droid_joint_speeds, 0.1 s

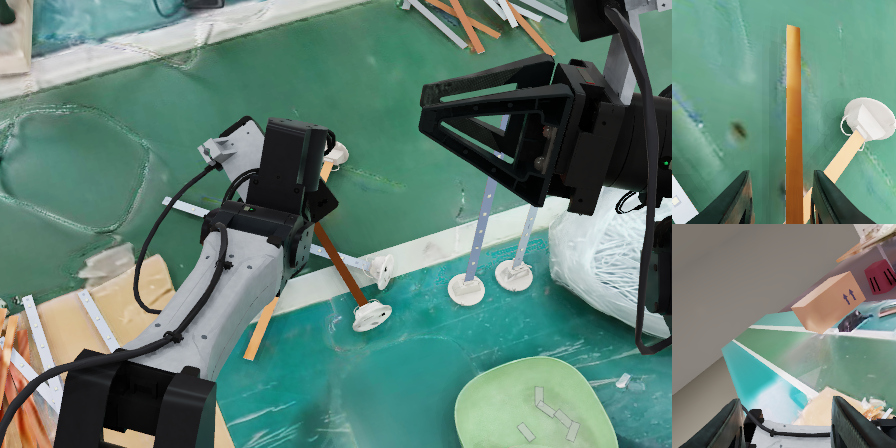R joints -18 67 60 41 -78 66, 296 -152 453, 46 88 11, 77 -34 -54, 44. L joints -34 143 115 -19 -14 -47, 549 -95 43, 68 -17 -71, 17 -91 37, 30. Camera 2 4 848, 51 -15 -84, -32 -95 -3

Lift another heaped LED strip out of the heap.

[0.00, 0.00, 0.00, 0.00, 0.00, 0.00, 0.55, 0.00, 0.01, 0.03, -0.02, 0.00, 0.00, 0.70]
